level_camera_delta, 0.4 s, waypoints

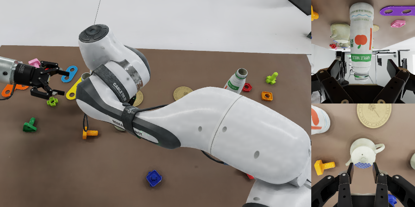R -131 639 357, 1 100 0, 100 -1 3, 42. L -333 611 447, 91 41 2, -2 0 100, 87. Camera 762, 0 86 51, 100 0 0

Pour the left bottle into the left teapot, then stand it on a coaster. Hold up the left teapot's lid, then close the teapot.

R500500500500500500499 L502503498499499500501
